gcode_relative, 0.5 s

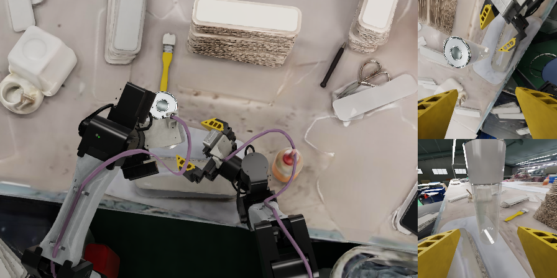R 385 92 116, 35 93 -9, 94 -35 1, 93. L 314 181 275, 31 -4 -95, -83 -49 -25, 94. Camera -16 -40 1476, 29 7 -95, 26 -96 1

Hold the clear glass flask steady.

T1 G91 G1 X-0.4 Y0.1 Z0.7 A0.0 B0.0 C0.0 S93.8
T2 G91 G1 X0.3 Y-0.1 Z-0.1
